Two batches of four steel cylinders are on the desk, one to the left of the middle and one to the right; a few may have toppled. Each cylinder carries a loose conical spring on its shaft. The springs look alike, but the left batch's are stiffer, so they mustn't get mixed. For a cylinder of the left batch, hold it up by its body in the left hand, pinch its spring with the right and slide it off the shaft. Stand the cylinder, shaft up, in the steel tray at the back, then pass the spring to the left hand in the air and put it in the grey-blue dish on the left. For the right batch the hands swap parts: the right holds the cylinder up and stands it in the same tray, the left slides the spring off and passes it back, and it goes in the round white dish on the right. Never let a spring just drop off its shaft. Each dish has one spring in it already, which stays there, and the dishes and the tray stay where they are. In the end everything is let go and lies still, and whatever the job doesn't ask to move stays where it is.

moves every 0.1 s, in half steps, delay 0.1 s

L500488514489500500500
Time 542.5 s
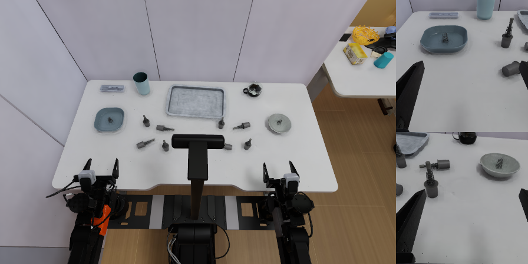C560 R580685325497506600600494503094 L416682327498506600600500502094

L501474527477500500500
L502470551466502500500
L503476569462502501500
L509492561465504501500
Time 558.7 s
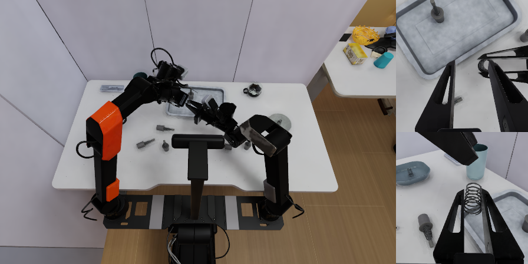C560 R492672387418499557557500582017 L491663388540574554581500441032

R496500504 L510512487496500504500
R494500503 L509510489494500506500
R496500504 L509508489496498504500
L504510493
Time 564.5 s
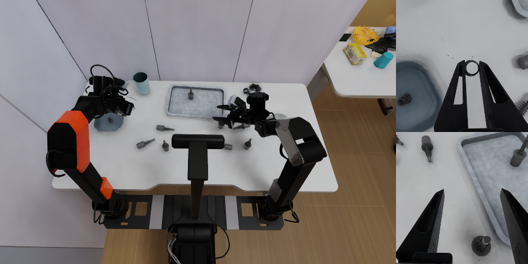C560 R524682380414536536538497592057 L429683389528577557590499457014

R527504502494496494506 L442514504500492500490
R533508499494494491506 L433518504500492500490
R540512500493494487500 L417522503499488499490
R527508502494498491500 L441518502499492499490
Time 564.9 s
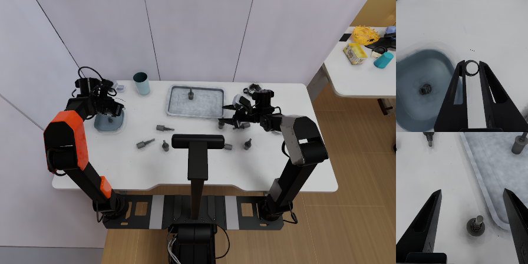C560 R530683379415542531533497594062 L418684390526576559592500460014

R527506502494498494500 L441520502497492500490
R531514498493494490500 L436524504497492500490
R535514502492494489500 L426526505499490499490
R525508503494496494500 L442522504499492499490
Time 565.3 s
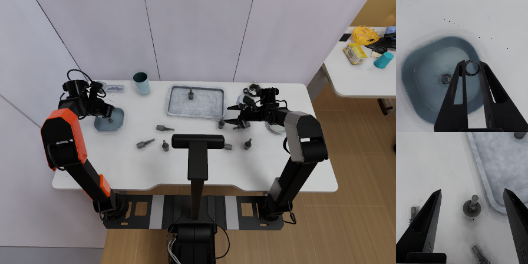C560 R536685379417549527529498596062 L407688390524576560593500463014

R518510502496498496500 L456528504499492499490
R514516500 L470530504
R513516502 L475532503
R511514500497500497500 L479528501497496500490
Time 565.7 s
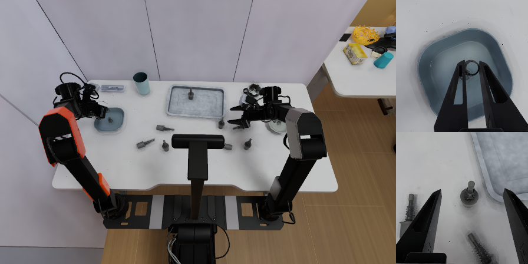C560 R539687380418551525528498596062 L401692391523576561594500466014

R510510499 L482522501
R507510499 L484518501
R507508501499498499500 L486516503
R507508499 L486518503
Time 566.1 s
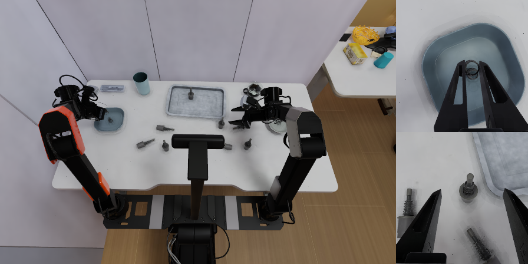C560 R540689379418552524527498596062 L398695392522576561594500467014

R506508500 L487518501
R506506500 L489516500499496499490
R504506499 L492510500
R501504499 L496504499
